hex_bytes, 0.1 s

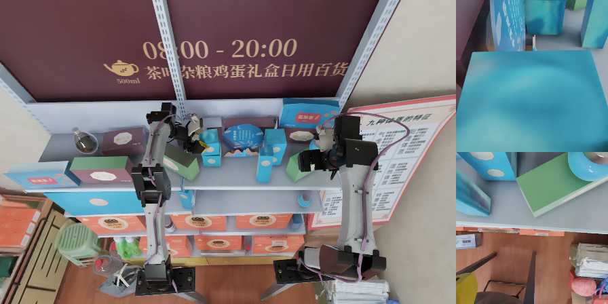R 282 679 418, -4 89 45, 100 0 8, 94. L -106 799 604, 84 53 9, 11 0 -99, 68. Camera 1244, -2 83 56, 100 2 0

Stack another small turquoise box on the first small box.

8008008008008008000007FB8007FB8008008006EA
